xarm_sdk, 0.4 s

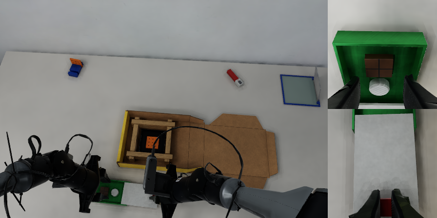R 147 3 36, 2 52 -85, 100 -5 0, 10. L 156 144 32, -1 -36 -93, 100 -3 0, 38. Camera 14 -31 821, 45 3 -89, 6 -100 0
right.set_servo_cartesian([147.1, 2.7, 36.2, -179.8, -31.3, 87.1])
right.set_gripper_position(84)
left.set_servo_cartesian([156.0, 143.9, 31.9, -179.8, 21.3, 88.5])
left.set_gripper_position(326)

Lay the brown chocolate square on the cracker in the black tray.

right.set_servo_cartesian([147.1, 2.8, 36.3, -179.8, -31.3, 87.1])
right.set_gripper_position(0)
left.set_servo_cartesian([152.0, 148.7, 24.8, -179.3, 20.2, 88.2])
left.set_gripper_position(318)
